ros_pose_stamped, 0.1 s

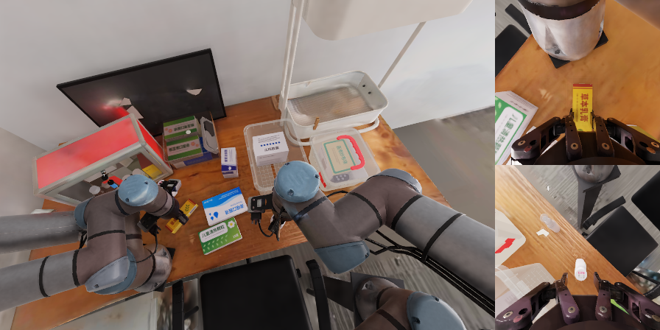R 209 -50 129, 0 0 -100, -91 41 0, 58. L 187 322 22, 1 0 -100, 48 88 1, 34. Camera 73 1 755, 44 11 -89, 14 -99 -6
right_pose: {position: {x: 0.2093, y: -0.0503, z: 0.1290}, orientation: {x: -0.543, y: 0.840, z: 0.001, w: 0.002}}
right_gripper: {position: 0.0578}
left_pose: {position: {x: 0.1874, y: 0.3217, z: 0.0220}, orientation: {x: 0.247, y: 0.969, z: 0.003, w: 0.002}}
left_gripper: {position: 0.0337}

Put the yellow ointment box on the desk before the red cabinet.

right_pose: {position: {x: 0.2081, y: -0.0497, z: 0.0795}, orientation: {x: -0.510, y: 0.860, z: 0.001, w: 0.001}}
right_gripper: {position: 0.0583}
left_pose: {position: {x: 0.1880, y: 0.3209, z: 0.0269}, orientation: {x: 0.250, y: 0.968, z: 0.002, w: 0.001}}
left_gripper: {position: 0.0580}
